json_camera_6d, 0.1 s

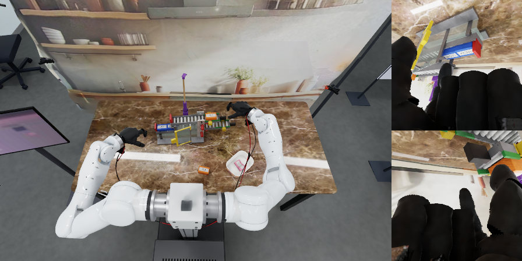R 203 -102 1268, -84 32 44, 6 86 -52, 36, tips 2 -117 210, 12 -168 195, -24 -127 100, -12 -128 91, 9 -120 81. L -293 57 1167, 63 46 63, 3 -82 57, 45, tips -34 116 205, -20 167 199, -28 125 101, -16 123 93, 2 118 87. Camera 1264, 0 -53 -85
{"right": {"position": [0.203, -0.102, 1.268], "rotation": [0.537, 0.410, 0.738, 0.055, 0.855, -0.515], "gripper": 0.036, "thumb": [0.002, -0.117, 0.210], "index": [0.012, -0.168, 0.195], "middle": [-0.024, -0.127, 0.100], "ring": [-0.012, -0.128, 0.091], "little": [0.009, -0.120, 0.081]}, "left": {"position": [-0.293, 0.057, 1.167], "rotation": [-0.777, 0.344, 0.527, 0.028, -0.818, 0.575], "gripper": 0.045, "thumb": [-0.034, 0.116, 0.205], "index": [-0.020, 0.167, 0.199], "middle": [-0.028, 0.125, 0.101], "ring": [-0.016, 0.123, 0.093], "little": [0.002, 0.118, 0.087]}}

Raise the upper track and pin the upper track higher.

{"right": {"position": [0.213, -0.092, 1.294], "rotation": [0.469, 0.448, 0.761, 0.045, 0.849, -0.527], "gripper": 0.036, "thumb": [0.002, -0.117, 0.210], "index": [0.012, -0.168, 0.195], "middle": [-0.024, -0.127, 0.100], "ring": [-0.012, -0.128, 0.091], "little": [0.009, -0.120, 0.081]}, "left": {"position": [-0.263, 0.063, 1.170], "rotation": [-0.827, 0.185, 0.531, 0.131, -0.855, 0.502], "gripper": 0.047, "thumb": [-0.034, 0.116, 0.205], "index": [-0.020, 0.167, 0.199], "middle": [-0.028, 0.125, 0.101], "ring": [-0.016, 0.123, 0.093], "little": [0.002, 0.118, 0.086]}}
